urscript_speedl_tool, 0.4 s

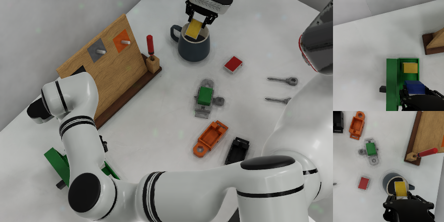R 84 956 825, -16 98 7, -90 -18 40, 33. L -175 1000 435, 1 100 -2, 77 1 63, 48. Camera 1079, 0 87 50, 100 0 0

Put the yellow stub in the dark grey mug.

speedl(in_tool([-0.001, -0.006, 0.028, 0.02, 0.00, 0.00]), a=5) # right
rq_move(67) # right
speedl(in_tool([0.000, 0.000, 0.000, 0.00, 0.00, 0.00]), a=5) # left
rq_move(109) # left
